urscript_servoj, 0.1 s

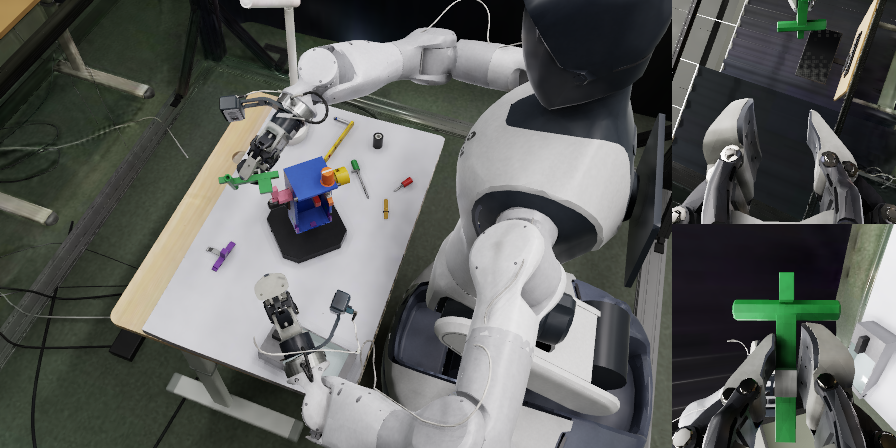R joints -17 -74 24 -80 49 33 27, 512 166 350, 28 90 -34, 12 -38 -92, 15. L joints 41 -1 6 -103 69 55 53, 392 330 304, 68 -66 33, 11 -35 -93, 35. Camera 110 743 1244, 19 -51 -84, -94 -35 0
servoj([-0.2931, -1.2891, 0.4176, -1.3954, 0.8527, 0.5742, 0.4676]) # right
rq_move(225) # right
servoj([0.7184, -0.0095, 0.1106, -1.7940, 1.2068, 0.9650, 0.9204]) # left
rq_move(184) # left

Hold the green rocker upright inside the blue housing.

servoj([-0.2981, -1.2802, 0.4240, -1.3913, 0.8539, 0.5562, 0.4748]) # right
rq_move(255) # right
rq_move(182) # left
